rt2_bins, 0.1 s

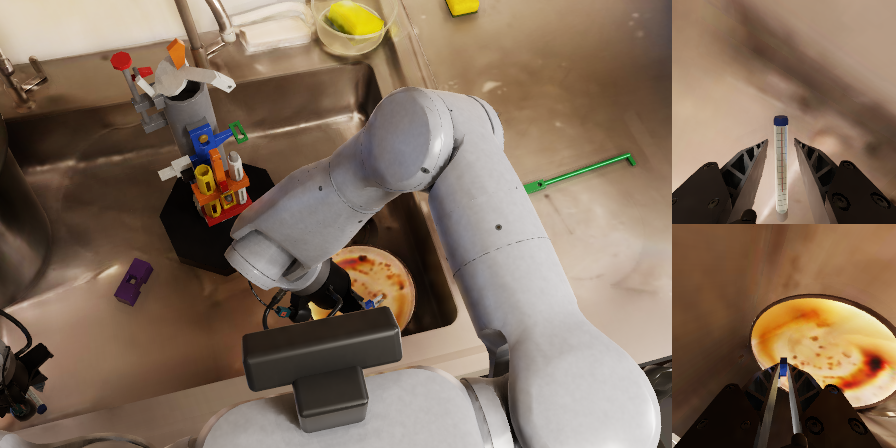R 283 -94 60, -13 -49 -86, 84 41 -36, 7. L 264 441 14, 0 0 -100, -56 83 0, 30. Camera -71 19 1115, 43 -9 -90, -21 -98 0

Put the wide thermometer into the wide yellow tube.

0 128 128 128 128 128 128 255 129 128 128 129 127 127 255
